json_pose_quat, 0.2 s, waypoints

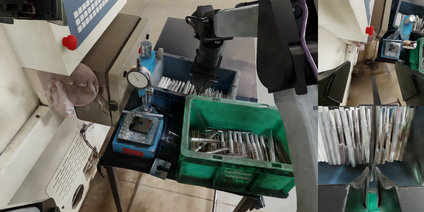R 496 -65 102, 34 -6 -94, -27 -96 -3, 11. L 275 257 427, 82 -1 -58, 1 -100 2, 87. Camera -78 37 617, 68 3 -73, 8 -100 3
{"right": {"position": [0.496, -0.065, 0.102], "rotation": [0.008, 0.975, -0.137, 0.177], "gripper": 0.011}, "left": {"position": [0.275, 0.257, 0.427], "rotation": [0.008, 0.888, 0.009, 0.460], "gripper": 0.087}}

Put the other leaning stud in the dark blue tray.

{"right": {"position": [0.507, -0.091, 0.052], "rotation": [0.010, 0.973, -0.128, 0.190], "gripper": 0.000}, "left": {"rotation": [0.008, 0.887, 0.009, 0.461]}}
